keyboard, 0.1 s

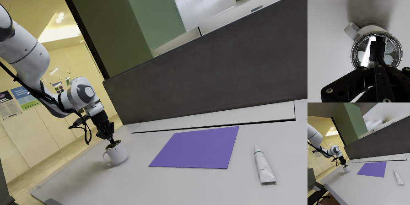R -347 270 823, 0 100 0, 35 0 94, 0. Camera 382, -9 20 98, 92 40 0

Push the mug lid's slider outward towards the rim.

> f4 x1
